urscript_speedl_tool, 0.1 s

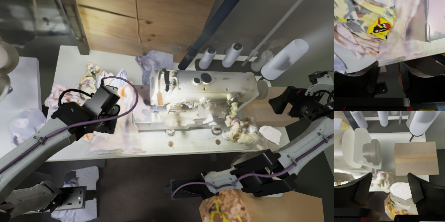R 532 543 311, -6 55 83, 100 1 6, 87. L -115 697 234, 8 89 44, 98 0 -19, 52. Camera 852, 16 90 40, 98 -17 0

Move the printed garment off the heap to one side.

speedl(in_tool([0.000, 0.000, 0.000, 0.00, 0.00, 0.00]), a=5) # right
rq_move(0) # right
speedl(in_tool([-0.006, 0.069, 0.119, -0.02, 0.04, 0.08]), a=5) # left
rq_move(103) # left
